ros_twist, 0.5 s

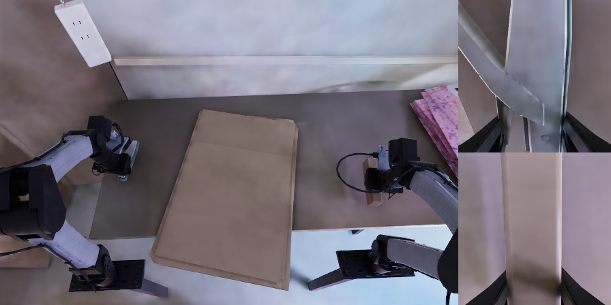R 238 -445 61, 32 -7 -94, -20 -98 1, 32. L 330 400 56, 16 -2 -99, -17 -98 -1, 49. Camera -113 32 863, 52 -1 -85, -4 -100 -1

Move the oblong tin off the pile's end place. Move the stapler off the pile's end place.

right_twist: {linear: {x: 0.011, y: -0.110, z: -0.016}, angular: {x: 0.00, y: 0.01, z: -0.08}}
right_gripper: {position: 0.000}
left_twist: {linear: {x: 0.000, y: 0.060, z: -0.021}, angular: {x: -0.01, y: 0.00, z: -0.08}}
left_gripper: {position: 0.007}
